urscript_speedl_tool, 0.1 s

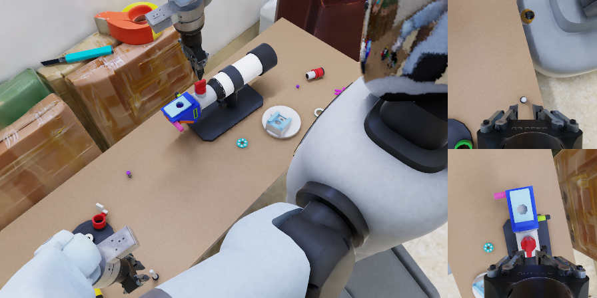R -70 727 666, 5 100 5, -52 -1 86, 19. L -185 867 179, 22 97 14, 54 0 -84, 25. Camera 1415, 0 86 51, 100 0 0

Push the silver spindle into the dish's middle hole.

speedl(in_tool([0.000, 0.000, 0.000, 0.00, 0.00, 0.00]), a=5) # right
rq_move(208) # right
speedl(in_tool([0.004, -0.001, 0.032, -0.01, -0.03, 0.06]), a=5) # left
rq_move(197) # left
